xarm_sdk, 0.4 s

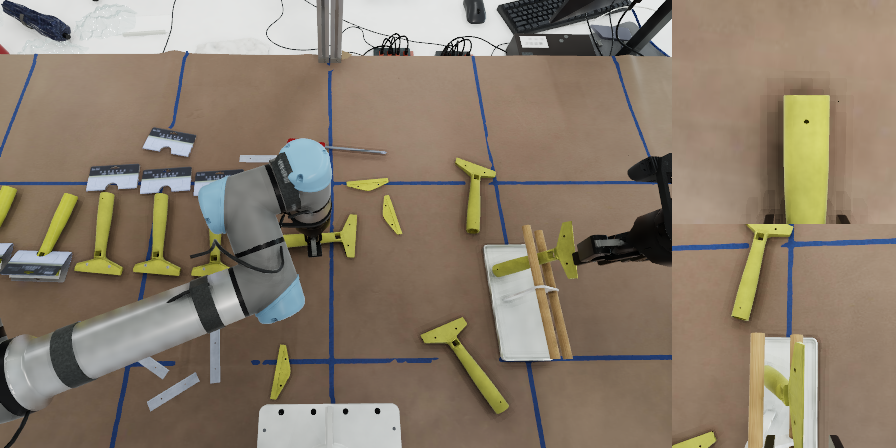R 348 -425 211, 7 9 -99, 0 -100 -9, 40. L 454 36 21, 0 0 -100, 100 8 0, 43. Camera 188 6 779, 36 -2 -93, -2 -100 2
right.set_servo_cartesian([347.6, -424.9, 210.6, -175.0, -3.8, -0.6])
right.set_gripper_position(390)
left.set_servo_cartesian([453.9, 35.7, 21.1, 180.0, 0.0, 94.7])
left.set_gripper_position(416)

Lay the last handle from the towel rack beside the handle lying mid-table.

right.set_servo_cartesian([371.4, -422.6, 169.2, -165.0, -12.1, 0.1])
right.set_gripper_position(388)
left.set_servo_cartesian([451.2, 36.8, 90.5, 182.5, 2.8, 89.5])
left.set_gripper_position(463)
